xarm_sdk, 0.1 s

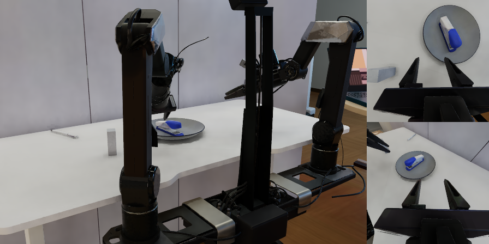R 300 -179 127, 65 67 -37, 72 -70 1, 57. L 292 127 90, 64 -23 -74, -27 -96 6, 63. Camera -647 646 386, 80 -53 -28, -55 -83 0
right.set_servo_cartesian([300.4, -179.3, 127.3, 178.7, -68.2, 47.2])
right.set_gripper_position(500)
left.set_servo_cartesian([291.6, 127.4, 90.2, 175.1, -42.4, -12.2])
left.set_gripper_position(548)

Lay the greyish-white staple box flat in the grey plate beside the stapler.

right.set_servo_cartesian([300.4, -179.3, 127.3, 178.5, -68.2, 47.4])
right.set_gripper_position(501)
left.set_servo_cartesian([284.3, 199.0, 116.8, 172.1, -46.5, -12.8])
left.set_gripper_position(553)
